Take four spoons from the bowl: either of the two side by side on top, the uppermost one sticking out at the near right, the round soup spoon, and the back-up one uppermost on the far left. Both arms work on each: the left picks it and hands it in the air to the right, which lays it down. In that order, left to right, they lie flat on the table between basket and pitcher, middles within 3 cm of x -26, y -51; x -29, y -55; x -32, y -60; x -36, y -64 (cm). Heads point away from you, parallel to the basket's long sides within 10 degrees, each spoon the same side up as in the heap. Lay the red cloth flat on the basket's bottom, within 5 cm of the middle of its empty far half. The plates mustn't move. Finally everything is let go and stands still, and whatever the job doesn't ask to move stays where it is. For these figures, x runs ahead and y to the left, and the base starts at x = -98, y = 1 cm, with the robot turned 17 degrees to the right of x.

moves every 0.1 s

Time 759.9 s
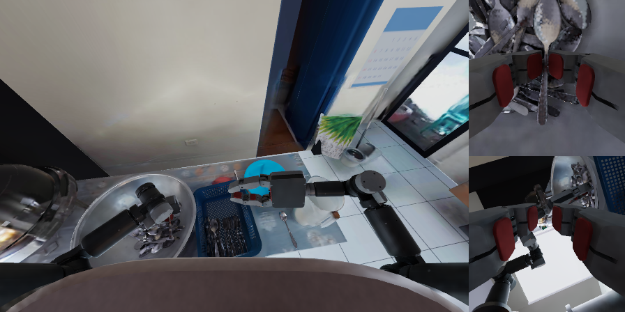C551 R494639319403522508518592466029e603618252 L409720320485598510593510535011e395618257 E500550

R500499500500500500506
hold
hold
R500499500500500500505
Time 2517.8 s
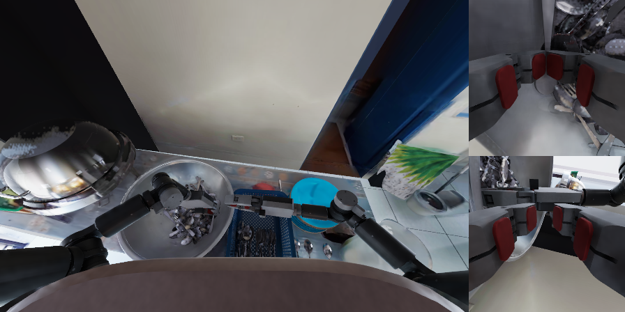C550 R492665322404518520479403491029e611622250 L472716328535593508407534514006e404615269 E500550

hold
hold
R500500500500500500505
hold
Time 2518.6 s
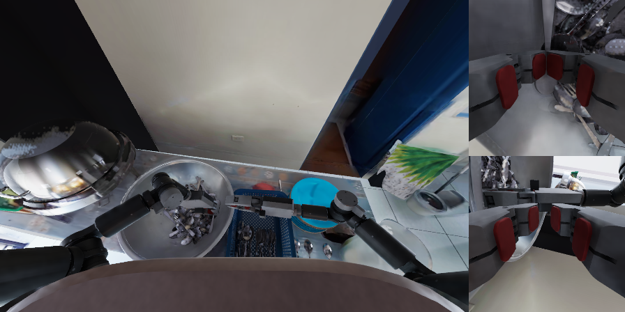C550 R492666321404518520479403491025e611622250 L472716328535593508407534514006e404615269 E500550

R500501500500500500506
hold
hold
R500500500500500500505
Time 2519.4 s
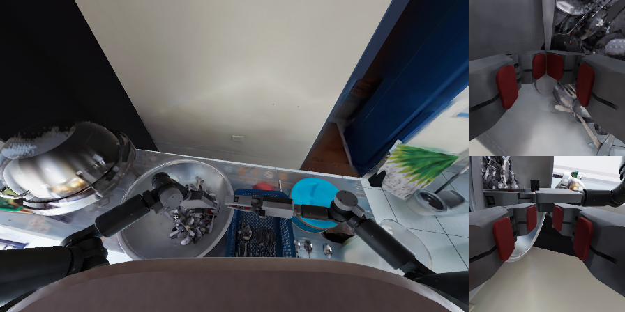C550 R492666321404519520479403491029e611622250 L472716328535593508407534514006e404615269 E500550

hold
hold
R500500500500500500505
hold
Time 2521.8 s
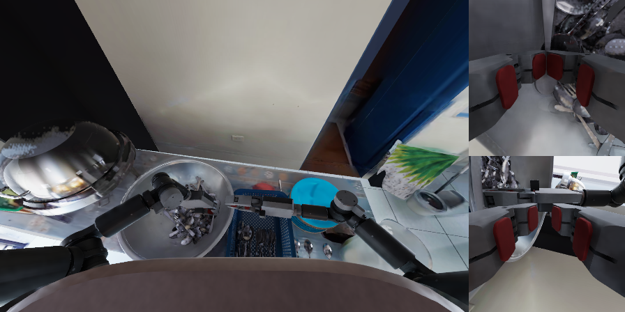C550 R492666321404519520479403491027e611622250 L472716328535593508407534514006e404615269 E500550

hold
R500500500500500500505
hold
hold
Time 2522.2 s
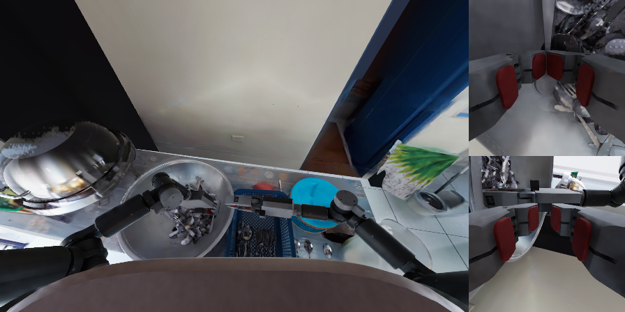C550 R492666321404519520479403491029e611622250 L472716328535593508407534514006e404615269 E500550

R500500500500500500506
hold
hold
R500501500500500500505
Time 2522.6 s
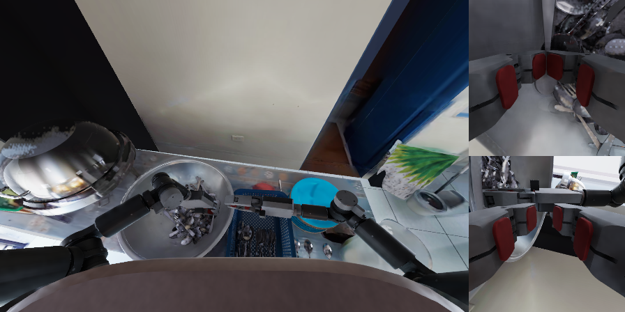C550 R492666321404519520479403491032e611622250 L472716328535593508407534514006e404615269 E500550

hold
hold
hold
hold
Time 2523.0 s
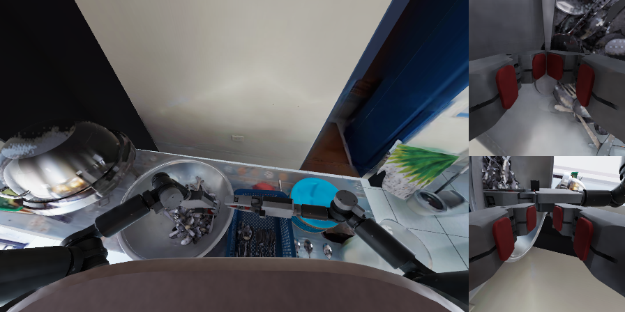C550 R492666321404519520479403491033e611622250 L472716328535593508407534514006e404615269 E500550

hold
hold
hold
hold
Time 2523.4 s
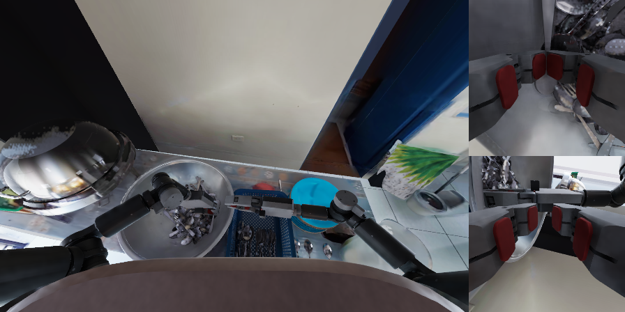C550 R492666321404519520479403491028e611622250 L472716328535593508407534514006e404615269 E500550

hold
R501500500500500500505
hold
hold
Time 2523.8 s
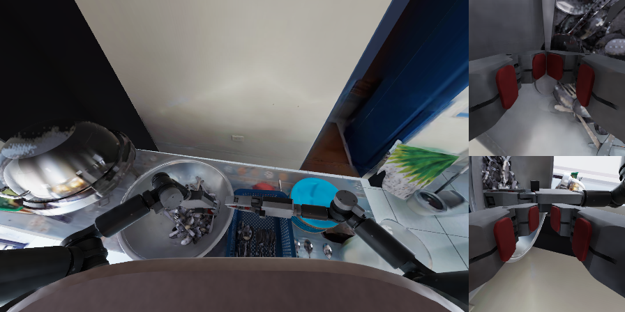C550 R492666321404519520479403491028e611622250 L472716328535593508407534514006e404615269 E500550

R500500500500500500507
hold
hold
hold
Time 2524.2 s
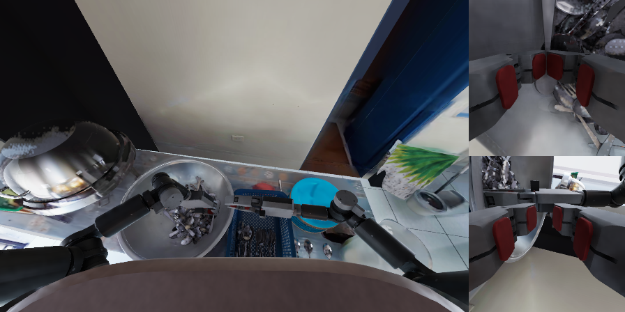C550 R492666321404519520479403491032e611622250 L472716328535593508407534514006e404615269 E500550

hold
hold
hold
R500500500500500500505
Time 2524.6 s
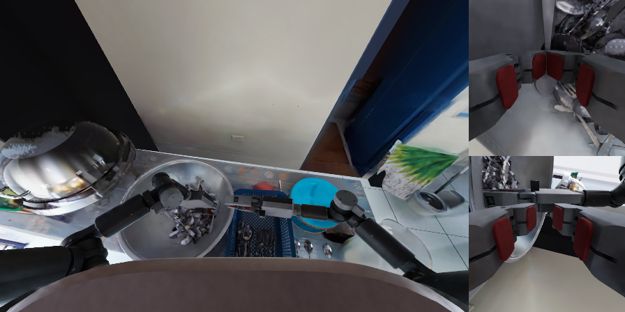C550 R492666321404519520479403491031e611622250 L472716328535593508407534514006e404615269 E500550

hold
hold
R500500500500500500507
hold
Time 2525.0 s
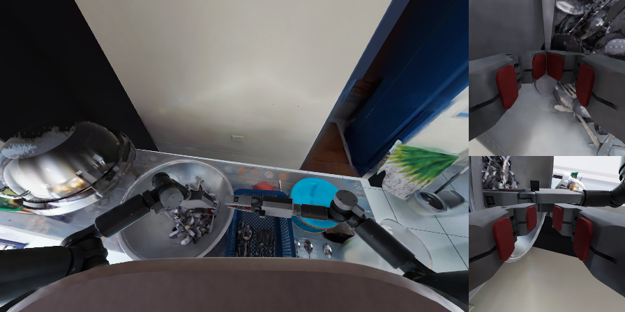C550 R492666321404519520479403491032e611622250 L472716328535593508407534514006e404615269 E500550

hold
hold
hold
hold
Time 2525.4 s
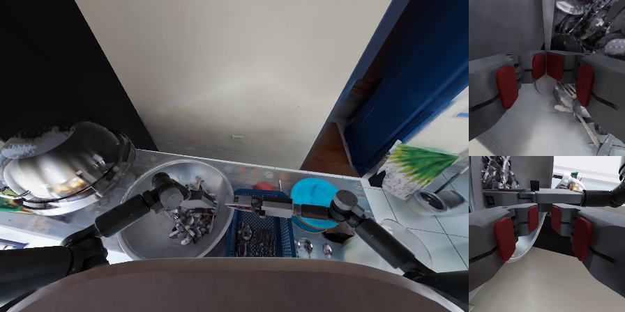C550 R492666321404519520479403491028e611622250 L472716328535593508407534514006e404615269 E500550

hold
hold
hold
hold
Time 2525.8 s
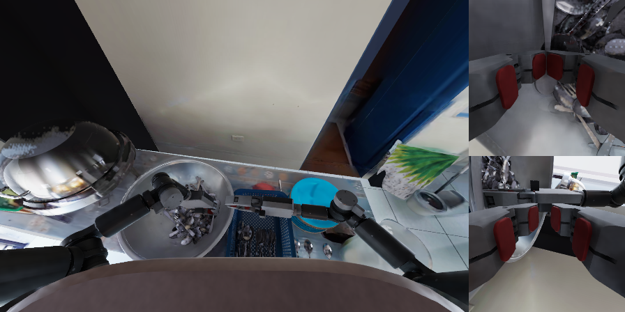C550 R492666321404519520479403491029e611622250 L472716328535593508407534514006e404615269 E500550

R500500500500501500506
hold
hold
R501501500500500500506
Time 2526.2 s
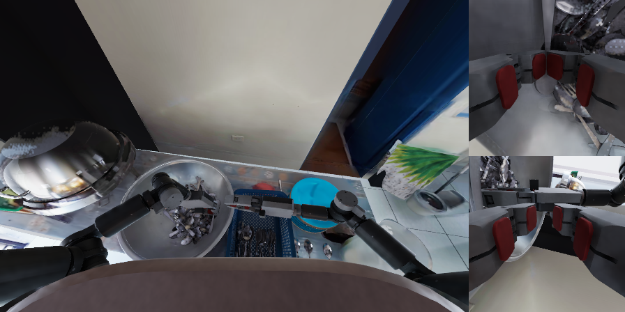C550 R492666321404519520479403491032e611622249 L472716328535593508407534514006e404615269 E500550

hold
hold
R500500500500500500506
hold
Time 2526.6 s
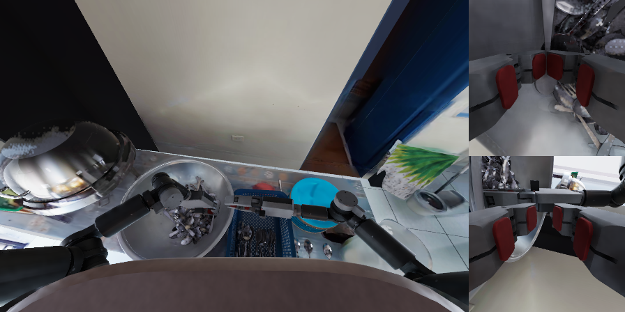C550 R492666321404519520479403491028e611622250 L472716328535593508407534514006e403615269 E500550

L499499499
L498497499
L497494499500500500510
L497490500500500500510
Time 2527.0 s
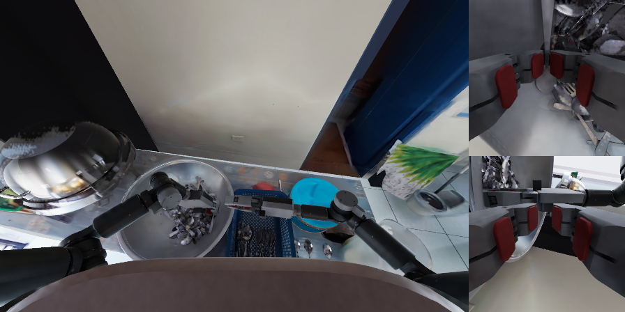C550 R492666321404519520479403491029e611622250 L472714327535593508407534514014e403615269 E500550

L496488499500500500532
R500500501500500500505 L495488499500500500535
L497493500500500500510
hold
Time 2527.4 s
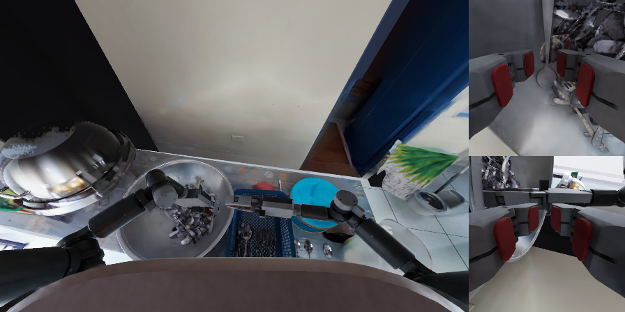C550 R492666321404519520479403491029e611622250 L470710327535593508407533514041e401615269 E500550

R500500500500500500505
L500500500500500500506
hold
R501500500500500500505
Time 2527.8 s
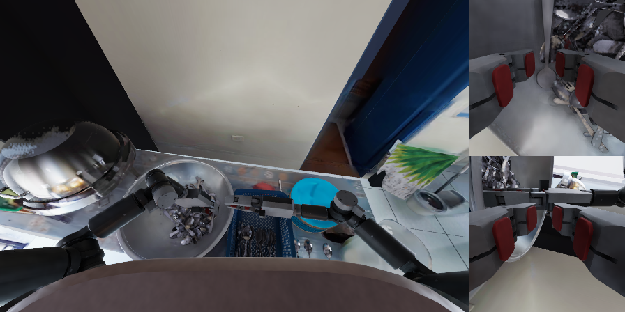C550 R492666321404519520479403491032e611622250 L470710327535593508407533514043e401615269 E500550

L500500500500500500508
hold
hold
L500501500500500500508
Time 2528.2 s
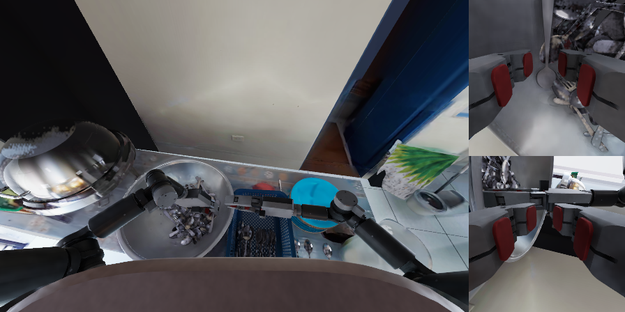C550 R492666321404519520479403491033e611622250 L470710327535593508407533514047e401615269 E500550

hold
hold
R500501500500500500505 L500500500500500500506
hold
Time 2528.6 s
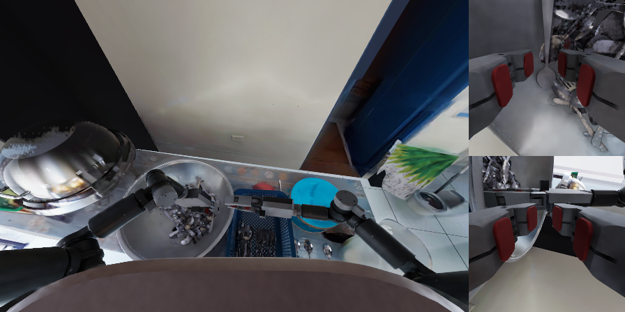C550 R492666321404519520479403491027e611622250 L470710327535593508407533514042e401615269 E500550

hold
R500500500500500500506 L501500500500500500505
hold
hold
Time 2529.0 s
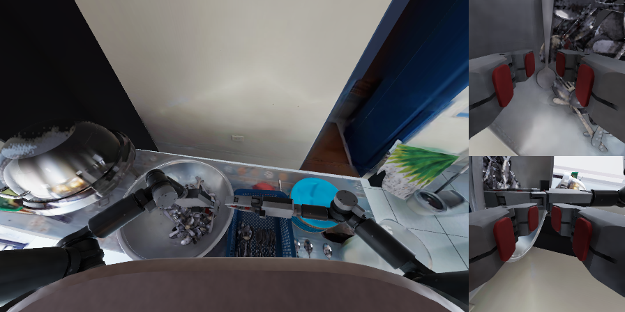C550 R492666321404519520479403491027e611622250 L470710327535593508407533514042e401615269 E500550

hold
R500500500500500500505 L500500500500500500506
hold
hold
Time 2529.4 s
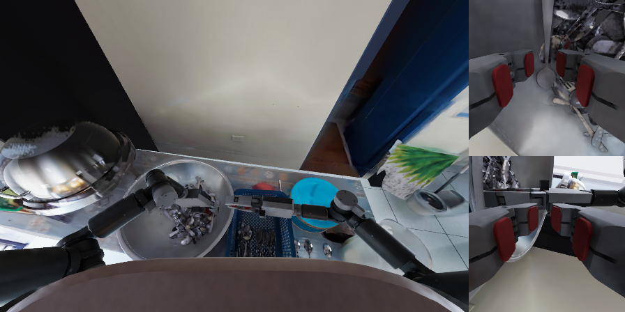C550 R492666321404519520479403491029e611622250 L470710327535593508407533514045e401615269 E500550

R500500500500500500506 L500500500500500500506
hold
hold
R500500500500500500506 L500500500500500500507
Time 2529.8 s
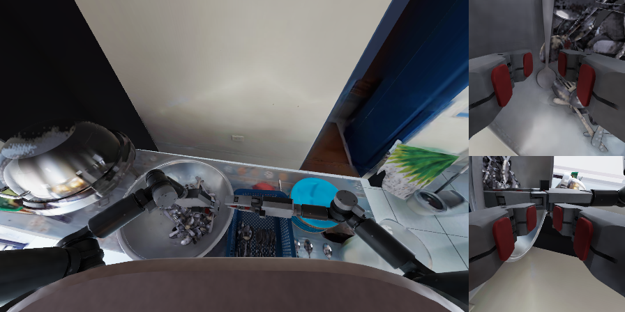C550 R492666321404519520479403491032e611622250 L470710327535593508407534514045e401615269 E500550

hold
hold
R500501500500500500506 L500501500500500500506
hold
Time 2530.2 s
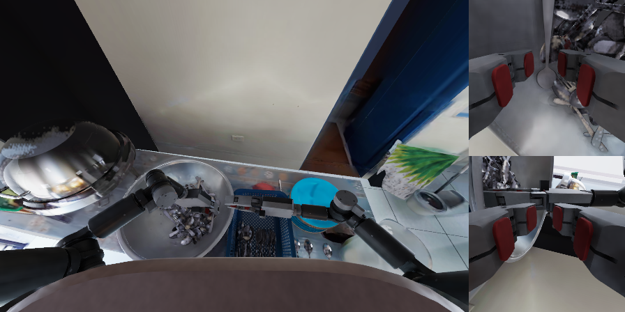C550 R492666321404519520479403491032e611622250 L470710327535593508407534514045e401615269 E500550

hold
L500500500500500500507
hold
hold
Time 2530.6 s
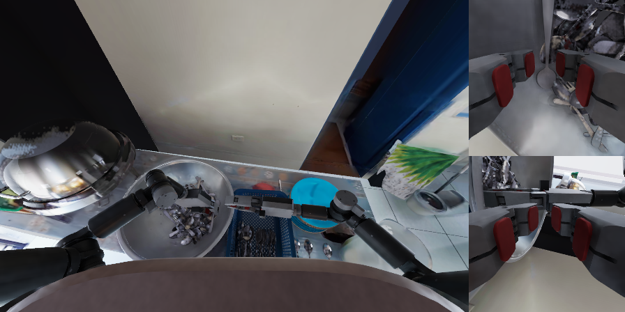C550 R492666321404519520479403491028e611622250 L470710327535593508407534514043e401615269 E500550

L500500500500500500505
hold
hold
hold
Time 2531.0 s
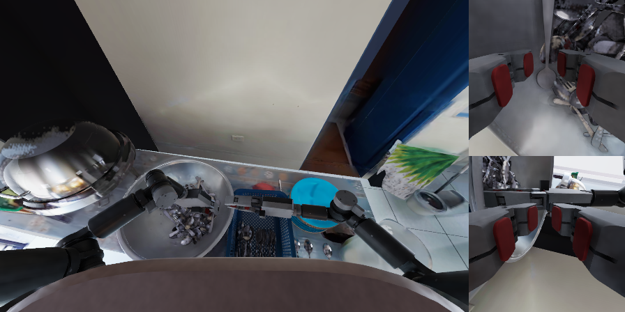C550 R492666321404519520479403491030e611622250 L470710327535593508407534514046e401615269 E500550

R501500500500500500505 L500500500500500500505
hold
hold
R500500500500500500506 L501500501500500500505
